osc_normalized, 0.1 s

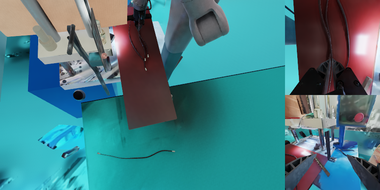R 249 -400 215, 88 37 -29, 38 -92 -3, 82. L 214 -100 92, 2 10 -99, 100 2 3, 4. Camera 367 582 863, -12 -31 -94, -98 19 6

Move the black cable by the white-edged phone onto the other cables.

[0.000, 0.000, 0.000, 0.000, 0.000, 0.000, -0.99, 0.000, 0.005, -0.018, -0.036, 0.003, 0.000, 1.00]
